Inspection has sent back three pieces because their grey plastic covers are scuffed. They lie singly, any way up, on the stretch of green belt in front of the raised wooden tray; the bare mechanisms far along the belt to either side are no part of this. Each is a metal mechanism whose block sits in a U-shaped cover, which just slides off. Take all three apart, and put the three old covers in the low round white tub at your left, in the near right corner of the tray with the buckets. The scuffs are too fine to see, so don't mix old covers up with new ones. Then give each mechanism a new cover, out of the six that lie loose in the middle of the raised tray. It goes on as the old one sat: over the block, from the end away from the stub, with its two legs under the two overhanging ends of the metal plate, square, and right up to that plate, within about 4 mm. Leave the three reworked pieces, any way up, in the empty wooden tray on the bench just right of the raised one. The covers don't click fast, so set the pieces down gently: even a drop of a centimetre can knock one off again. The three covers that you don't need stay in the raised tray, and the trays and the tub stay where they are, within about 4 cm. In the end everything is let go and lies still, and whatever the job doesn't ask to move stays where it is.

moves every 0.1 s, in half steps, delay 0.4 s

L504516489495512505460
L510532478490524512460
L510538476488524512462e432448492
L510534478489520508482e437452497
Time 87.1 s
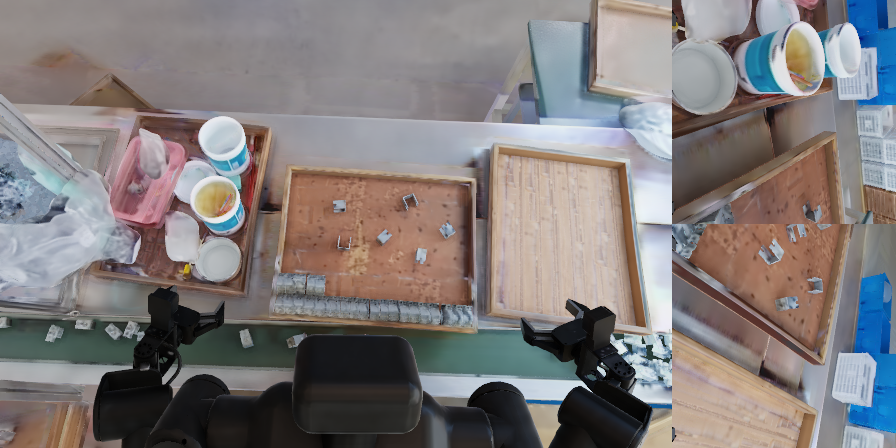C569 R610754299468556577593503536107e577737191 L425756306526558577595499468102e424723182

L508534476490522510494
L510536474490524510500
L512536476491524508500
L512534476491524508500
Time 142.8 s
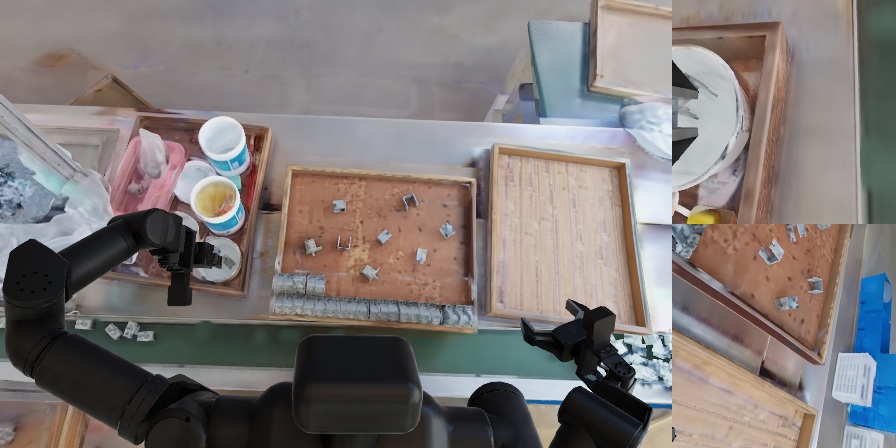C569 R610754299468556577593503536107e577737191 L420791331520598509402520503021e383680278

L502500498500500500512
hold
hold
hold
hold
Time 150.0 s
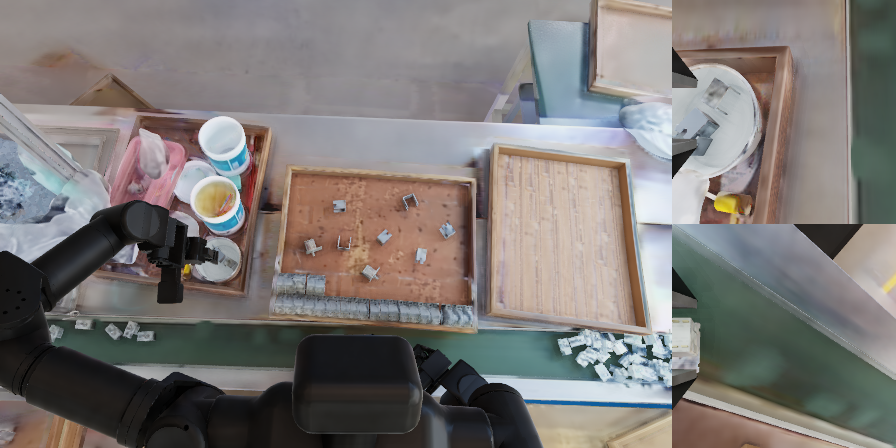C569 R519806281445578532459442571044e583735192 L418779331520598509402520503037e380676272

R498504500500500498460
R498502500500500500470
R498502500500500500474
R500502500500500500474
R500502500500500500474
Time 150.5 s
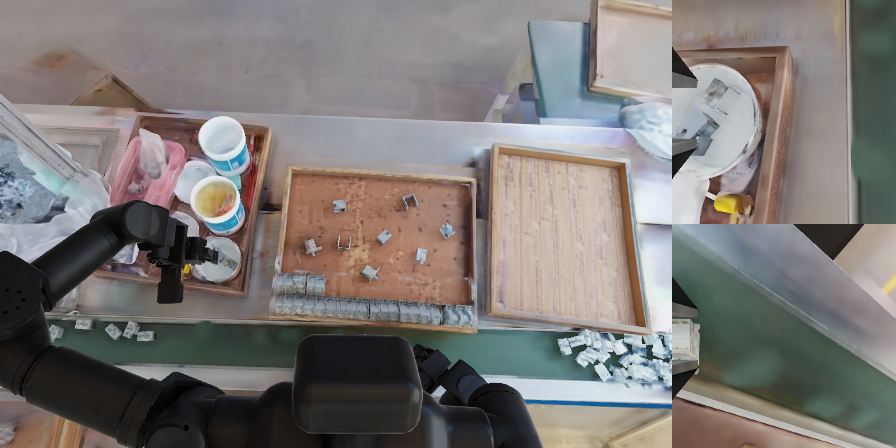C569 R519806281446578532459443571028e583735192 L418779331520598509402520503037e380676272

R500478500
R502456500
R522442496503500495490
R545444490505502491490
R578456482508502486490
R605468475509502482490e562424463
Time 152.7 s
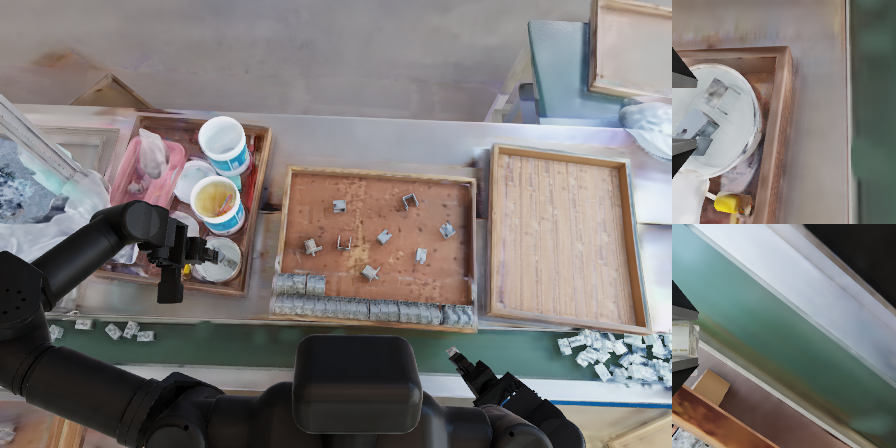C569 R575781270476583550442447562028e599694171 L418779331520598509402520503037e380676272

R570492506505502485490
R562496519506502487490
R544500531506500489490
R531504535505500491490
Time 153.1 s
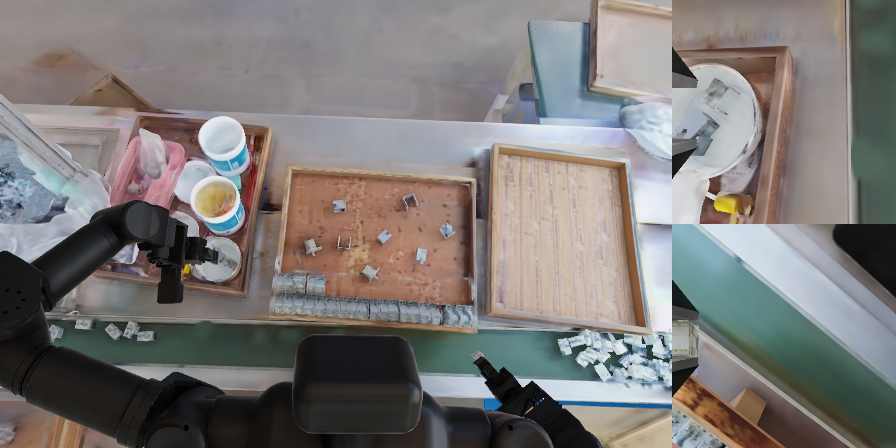C569 R587778268484583553439450561028e597688169 L418779331520598509402520503037e380676272

R533510551506502489490
R542514566508502486490
R532510557506500489490
R524506543505500491490
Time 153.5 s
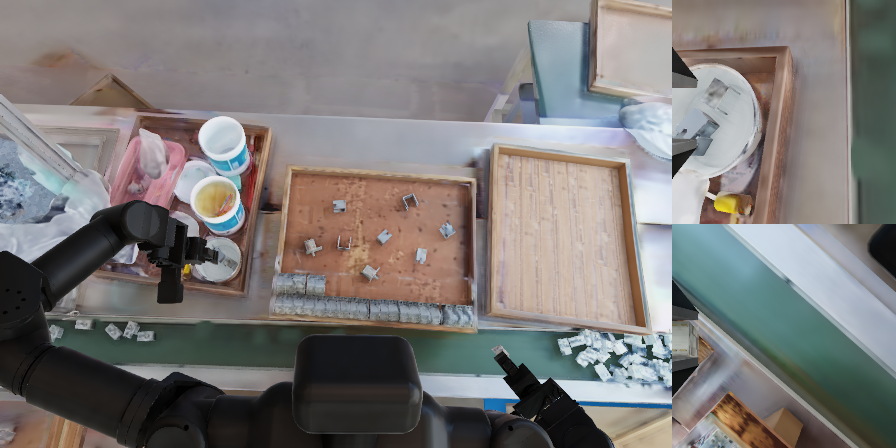C569 R597779273491582556435453560028e600690171 L418779331520598509402520503037e380676272

R531510549506502491490
R542514566508502486490
R540512568506502487490e537532548
R535510561506500489490e532526545
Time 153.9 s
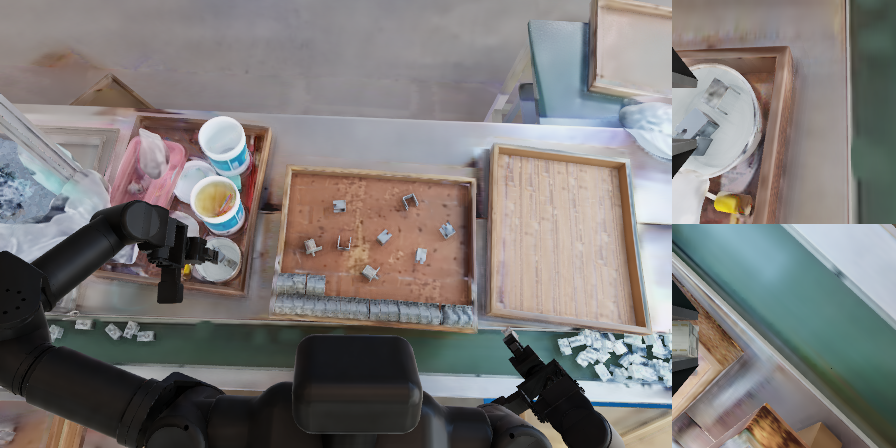C569 R605781285500580560432456558027e606698178 L418779331520598509402520503037e380676272

R529510548505500491490
R526508542505502491490
R540512564508502486490
R556518588509502482490
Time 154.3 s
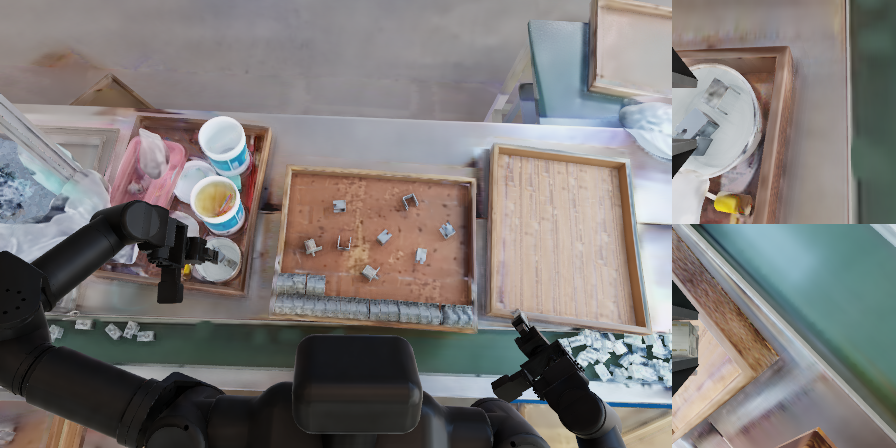C569 R613784296507578563429460557027e610703185 L418779331520598509402520503037e380676272

R557520591509502482490
R549522583509502484490
R529536552506502489490
R511548527
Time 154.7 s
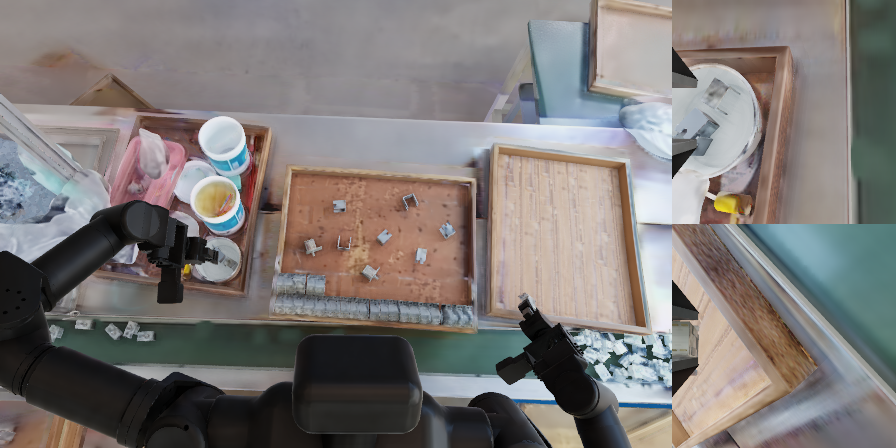C569 R623787311516573567426465557027e615710196 L418779331520598509402520503037e380676272

R499546508e498518523
R501536504e499512514
R500520502
R500506502
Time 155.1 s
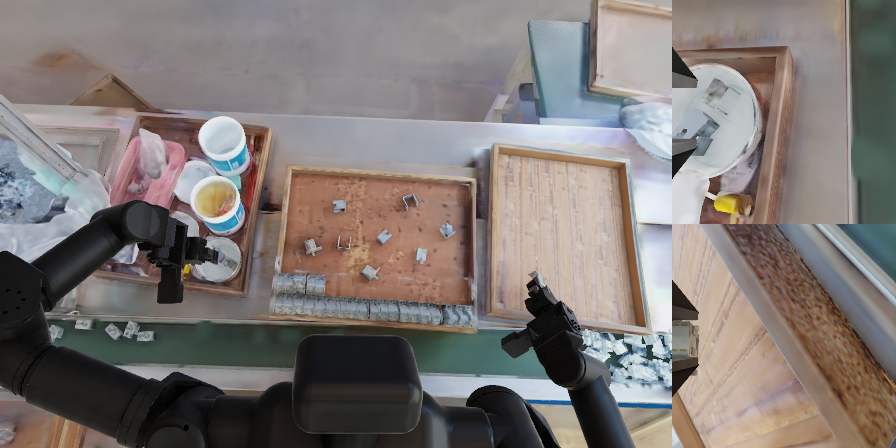C569 R629795320522569569424468556027e617716205 L418779331520598509402520503037e380676272

hold
hold
hold
R498500500500500500519
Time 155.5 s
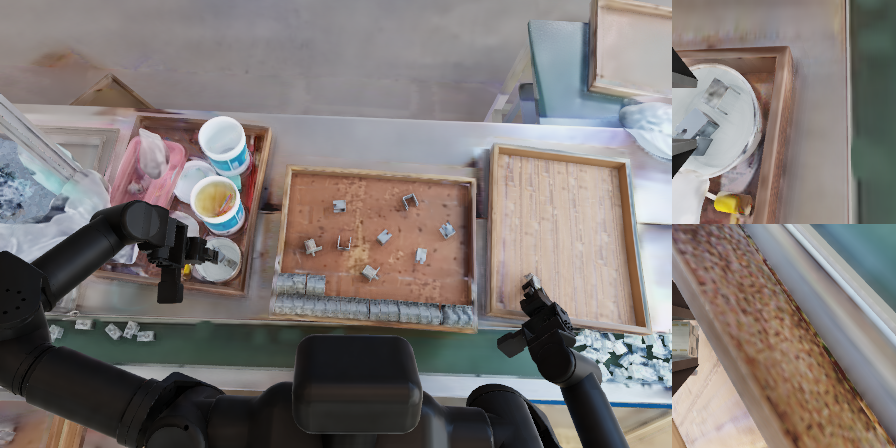C569 R629799320522569569424468556027e617718207 L418779331520598509402520503037e380676272

R498500500500500500519
R500500500500500500516
hold
hold
hold
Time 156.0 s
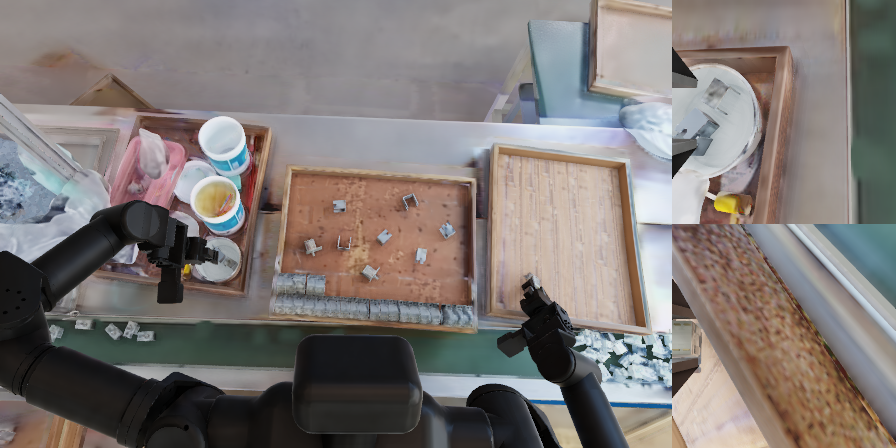C569 R629799320522569569424468556043e617718207 L418779331520598509402520503037e380676272

hold
R500476500
R500450500
R487428508491488494500
R474420515479476487500
R457410532471462483500
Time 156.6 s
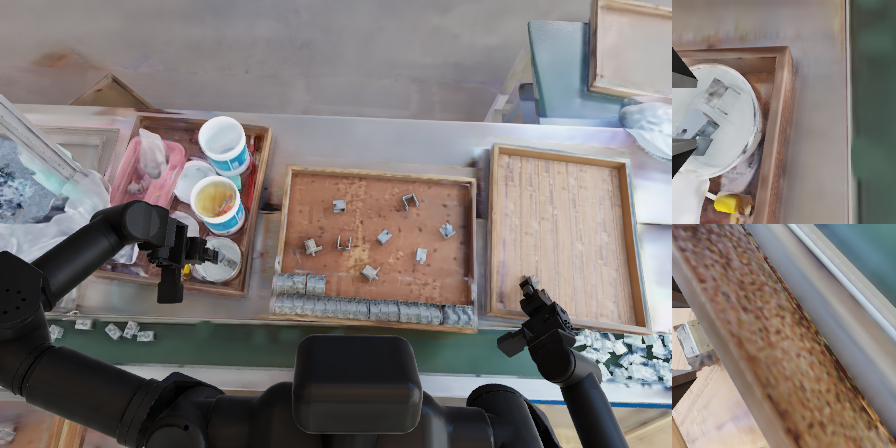C569 R628797320522569569424467557045e618716207 L418779331520598509402520503037e380676272

R446410538464454480500
R456422538475460484500
R469440532484472489500
R473456521484476491500
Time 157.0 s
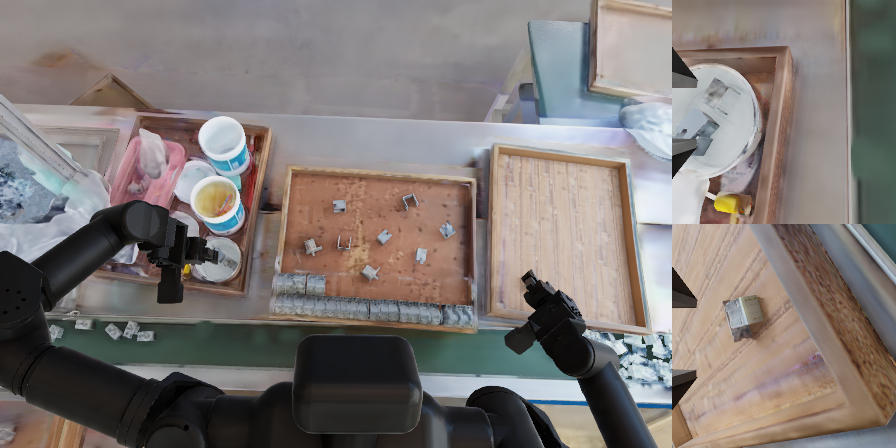C569 R623782322516578561414480548045e625706213 L418779331520598509402520503037e380676272

R474454523486476492500
R468458528484474493500
R461460531482472491500
R466476526486478492500
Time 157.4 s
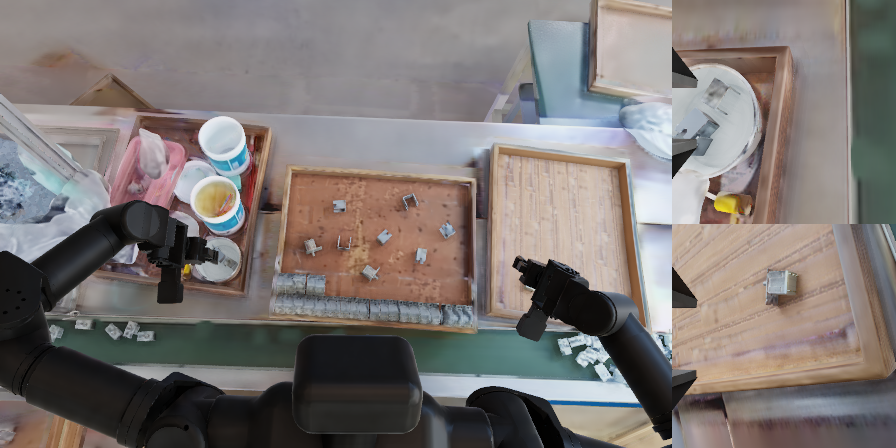C569 R613769329509587549403496526045e633688231 L418779331520598509402520503037e380676272

R471494521489484494500
R461506523487482496500
R451504531487478496500
R455502530489482496500
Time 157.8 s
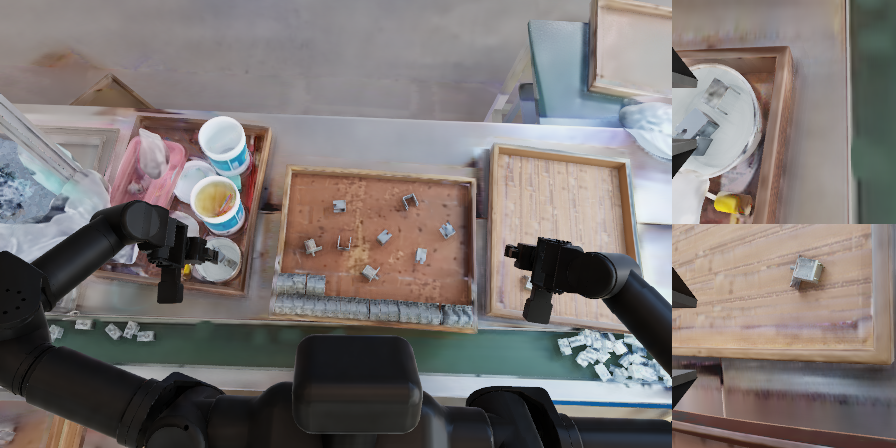C569 R606762334505590542401501510045e633674246 L418779331520598509402520503037e380676272

R462502525491484497500
R453504531489482498500
R440502539487478498500
R447500536491482497500
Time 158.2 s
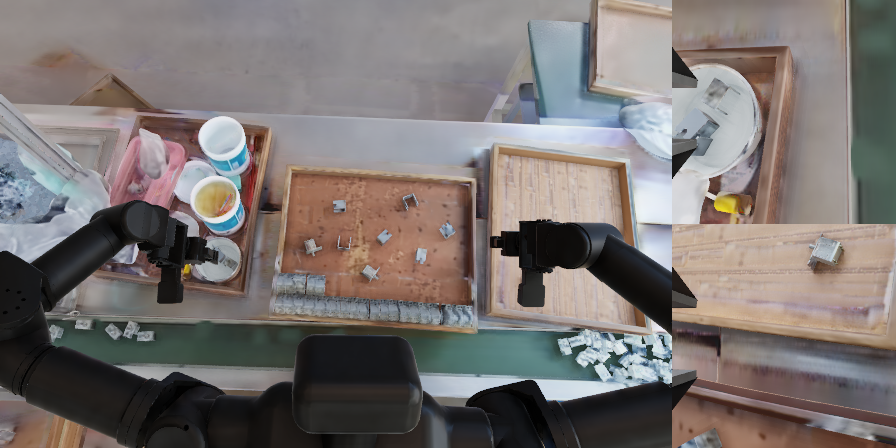C569 R597762340502594535400504497045e627662262 L418779331520598509402520503037e380676272

R464502525494488499500
R451504531492486499500
R431502545490482500500
R434502542492484499500
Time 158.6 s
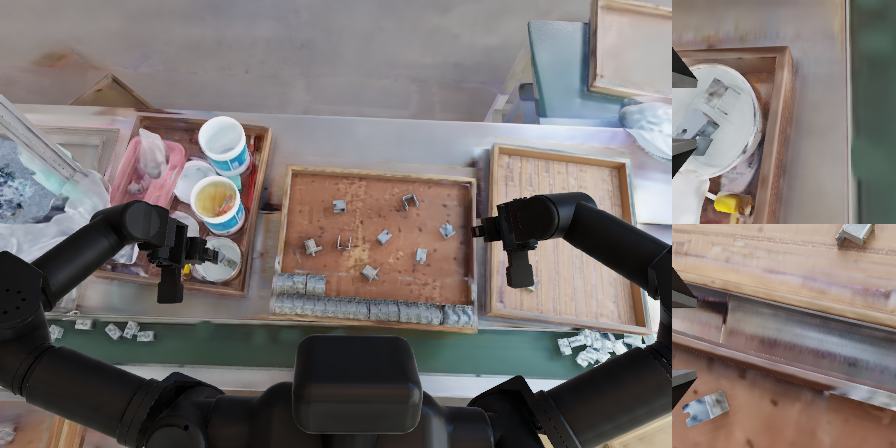C569 R587762347499596529401504483045e617657277 L418779331520598509402520503037e380676272

R451502533496490499500
R451504531496490501500
R443504534494488501500
R443506534494490501500
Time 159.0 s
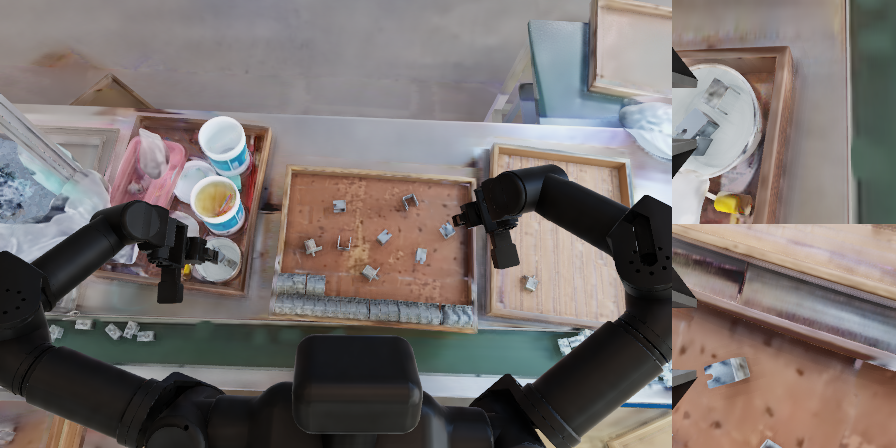C569 R574762355496597522404503472045e605655290 L418779331520598509402520503037e380676272

R445508534496492501500
R454514528496494501500
R458516526
R445522534498496500500
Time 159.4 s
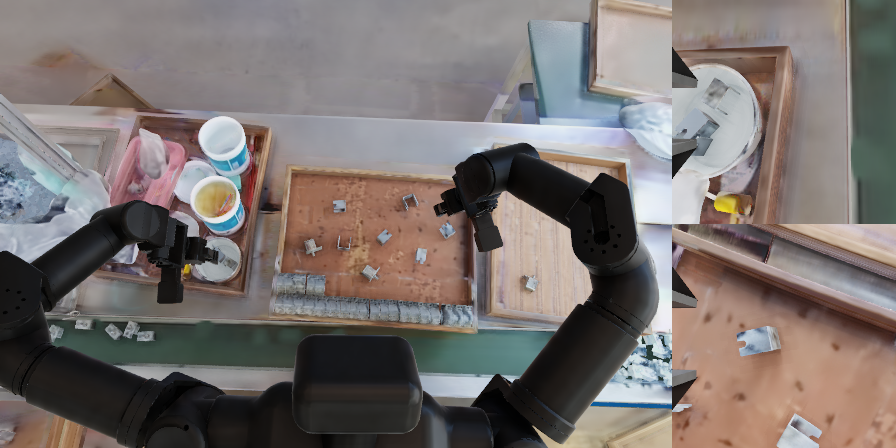C569 R565763361494598519406501465045e595657297 L418779331520598509402520503038e380676272

R428526543498494500500
R437524535
R458518526
R482510511e481528507
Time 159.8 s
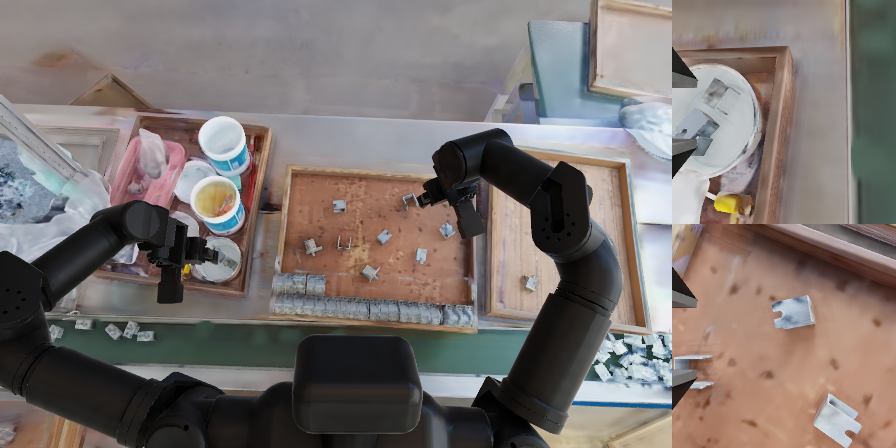C569 R555765368493598517407500462045e583661303 L418779331520598509402520503038e380676272

R492504501e498516502
hold
hold
hold
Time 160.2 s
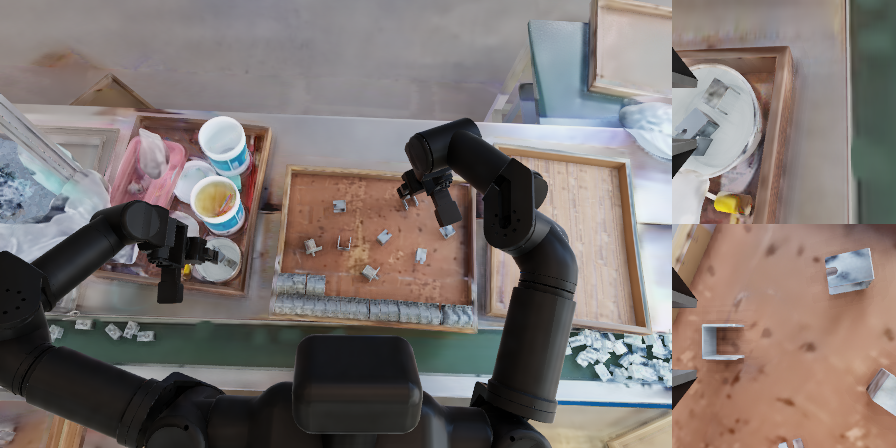C569 R546769374493598516408500460045e573667307 L418779331520598509402520503038e380676272

hold
R503516493502500500500
R507530484506502497500
R507542483
R501544486502500500500
R501538494e512528500
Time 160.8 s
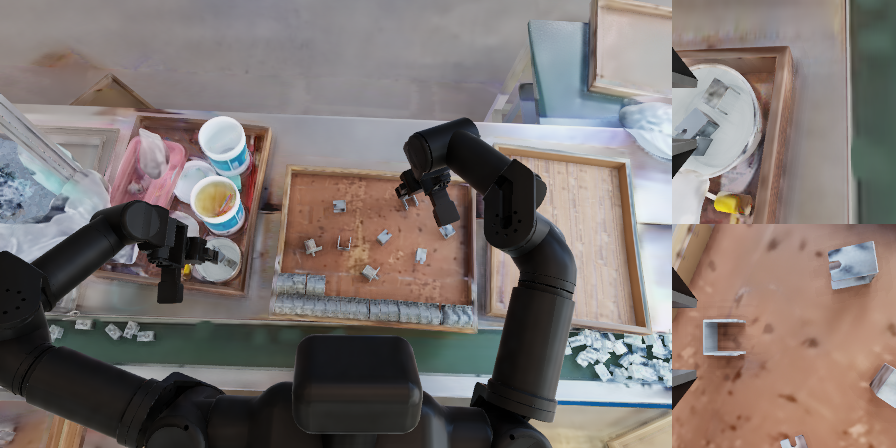C569 R546771373494598518408502461045e574669307 L418779331520598509402520503038e380676272

R503532493e508528501
R498518498
R498506500
hold
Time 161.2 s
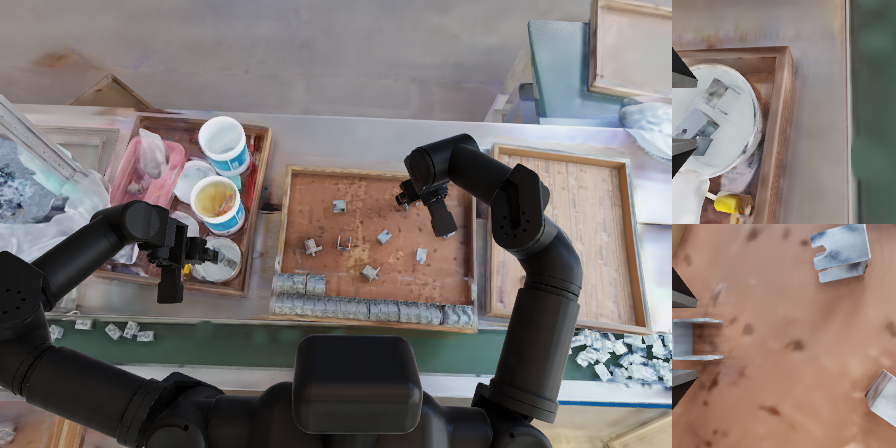C569 R547778371495598520408503461045e577672307 L418779331520598509402520503038e380676272

hold
hold
hold
hold
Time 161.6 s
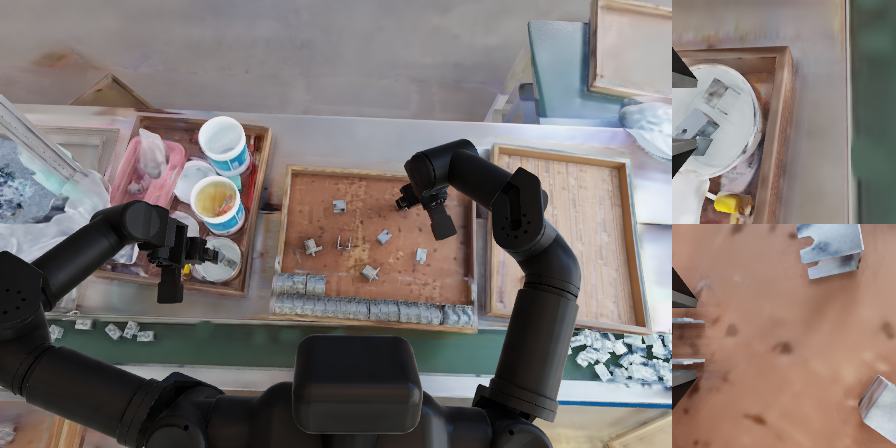C569 R547780371495598520408503462045e577674307 L418779331520598509402520503038e380676272

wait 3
R500500500500500500460
R500500500500500500460
R500500500500500500468
R500500500500500500471
R500500500500500500471
R500500500500500500471
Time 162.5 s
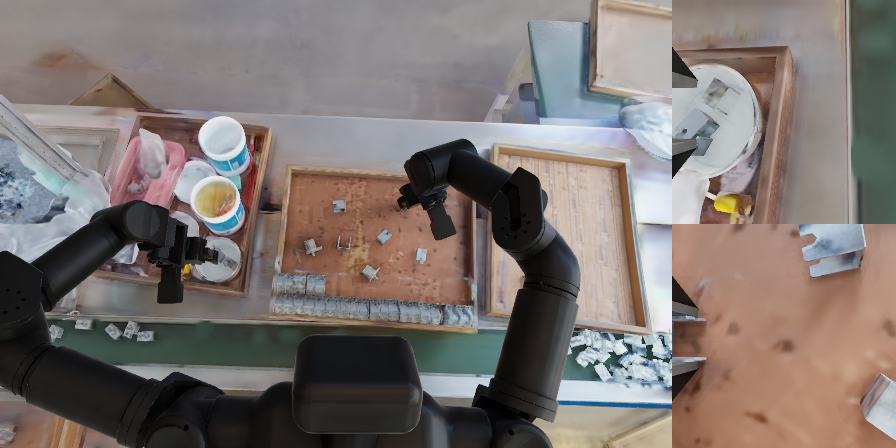C569 R547780371495598520408503461030e577674307 L418779331520598509402520503038e380676272

R500476500
R500452500
R521440490500496500490
R541444477500490500490
R568460458498482498490
R582472445498478498490
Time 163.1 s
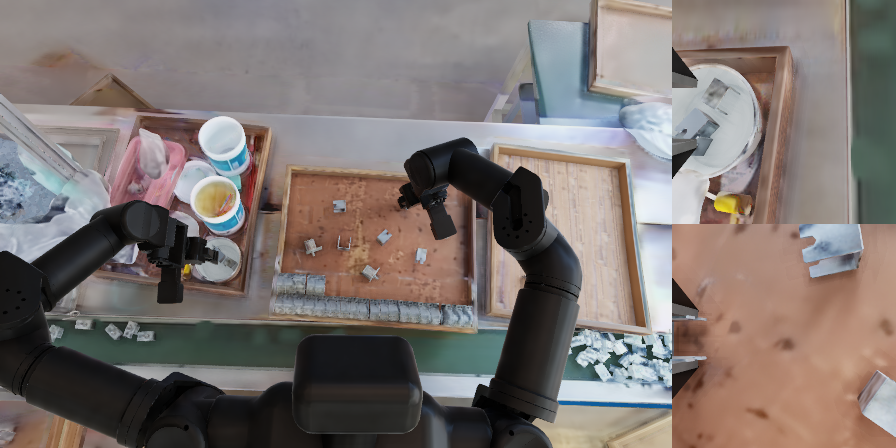C569 R547774370494598520408503461030e581670305 L418779331520598509402520503038e380676272

R572482451498484498490
R552486462498488500490
R545486466498488500490
R549488465498488498490
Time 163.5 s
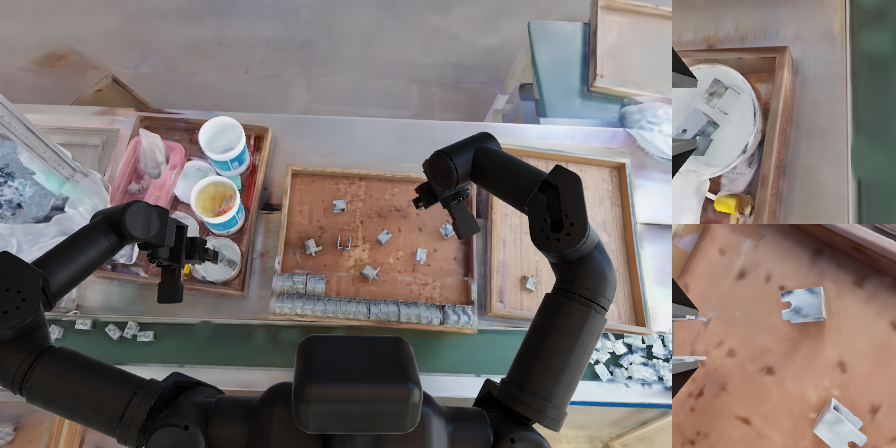C569 R561767362493598518414503449030e591662300 L418779331520598509402520503038e380676272

R558486459498486498490
R567484454498482498490
R556486462498486500490
R538488471498492500490
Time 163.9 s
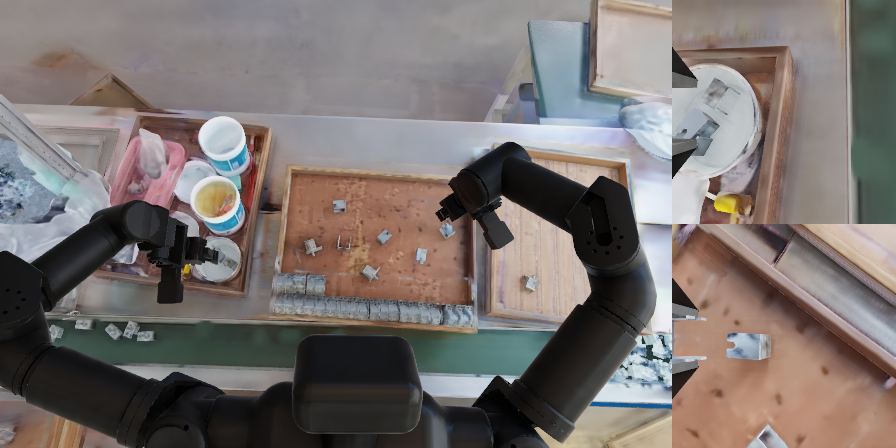C569 R569765356492598516419503442030e601658294 L418779331520598509402520503038e380676272

R549494467500488500490
R566496458498482498490
R558506461498488500490
R541510477500490500490
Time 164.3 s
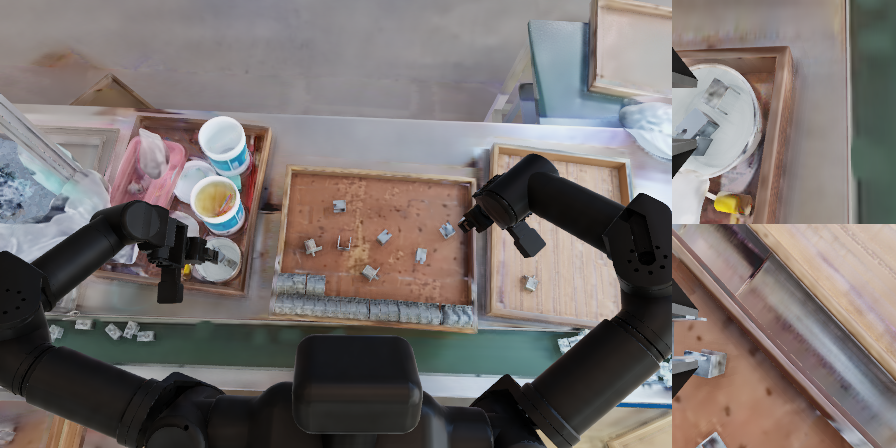C569 R581762348490598514427503432030e611656284 L418779331520598509402520503038e380676272

R544520474498488500490
R552526471498486500490
R551528469498488500490
R546526474498490500490
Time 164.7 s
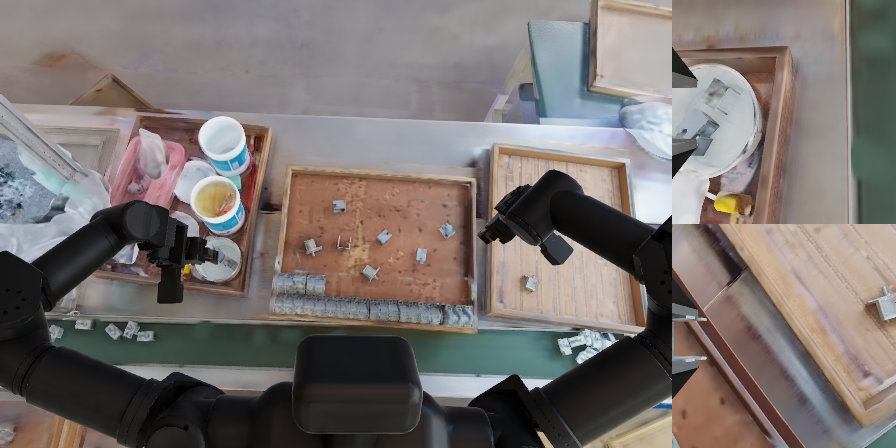C569 R591763342490599513433502425030e617656278 L418779331520598509402520503038e380676272

R544526476498490500490
R548528473498488500490
R556530470498488500490
R561532467498488500490
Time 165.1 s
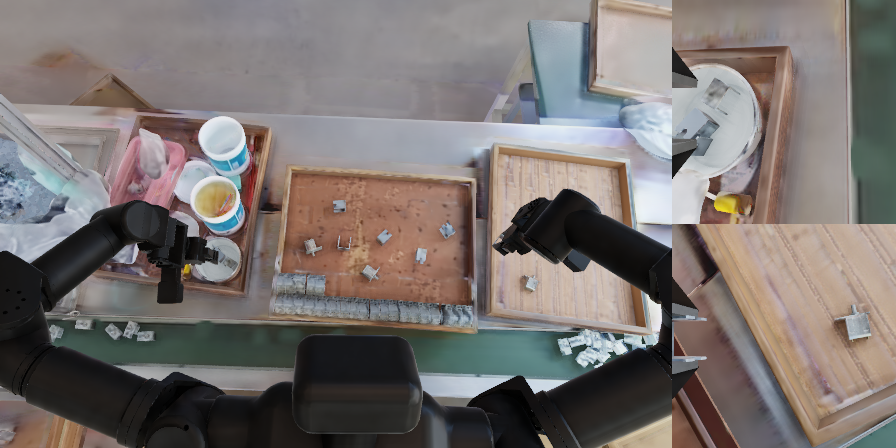C569 R602769337488599510443502418030e622659271 L418779331520598509402520503038e380676272

R552528473500490500490
R541522479500492500490
R550526475498488502490
R565534466498484502490
